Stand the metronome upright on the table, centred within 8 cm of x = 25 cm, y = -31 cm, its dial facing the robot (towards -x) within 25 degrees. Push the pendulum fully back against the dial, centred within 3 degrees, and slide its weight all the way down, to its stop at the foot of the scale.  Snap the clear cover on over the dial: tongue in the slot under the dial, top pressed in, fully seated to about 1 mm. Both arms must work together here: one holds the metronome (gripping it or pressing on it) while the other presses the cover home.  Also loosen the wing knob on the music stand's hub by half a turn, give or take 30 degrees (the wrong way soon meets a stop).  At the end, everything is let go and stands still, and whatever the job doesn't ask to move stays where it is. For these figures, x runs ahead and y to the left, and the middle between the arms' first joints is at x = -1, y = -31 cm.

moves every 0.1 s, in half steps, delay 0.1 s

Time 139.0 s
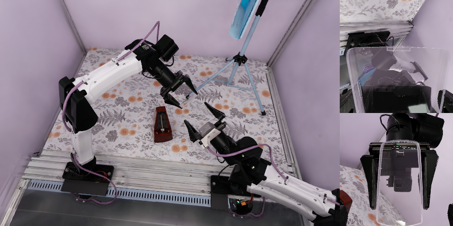C558 R523636338438479575568439540084 L520642352572557461569440541069

L502496496
hold
hold
hold
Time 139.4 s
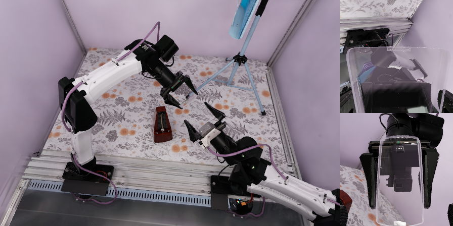C558 R523636338438479575568439540084 L520641351573556461569440540069

L498504502
L498504502
hold
hold
hold
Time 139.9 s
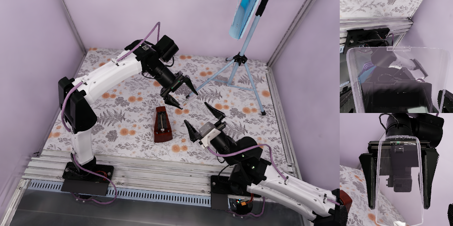C558 R523636338438479575568439540084 L520641351573556460569440540069

R491498517
R485498531
R479498538500500500500
R472490528502494502500
R477472512507490509500
